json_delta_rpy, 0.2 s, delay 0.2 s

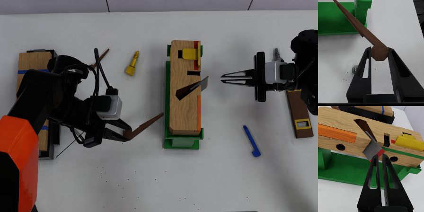R 373 -95 170, 4 99 -14, 96 0 27, 6. L 260 128 133, -22 -76 -61, -97 16 16, 21. Camera 75 57 913, 30 0 -95, -2 -100 0

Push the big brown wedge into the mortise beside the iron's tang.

{"right": {"position": {"x": 2.2, "y": 2.2, "z": -5.1}, "rotation": {"roll": 0.6, "pitch": -0.2, "yaw": 1.2}, "grip": 0.05}, "left": {"grip": 0.00}}
